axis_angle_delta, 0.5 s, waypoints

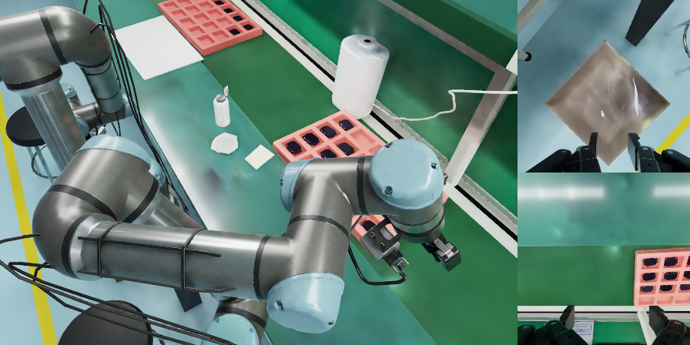R 370 -326 417, 48 -2 -88, 2 100 -2, 87. L -104 662 -55, 0 0 -100, -76 -65 0, 39. Camera -53 -460 1011, 32 54 -78, 86 -51 0

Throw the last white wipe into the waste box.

right gripper: 8.7
left position: 8.4 -4.8 7.6; rotation: 0.03 -0.01 1.00 1.6; gripper: 2.4
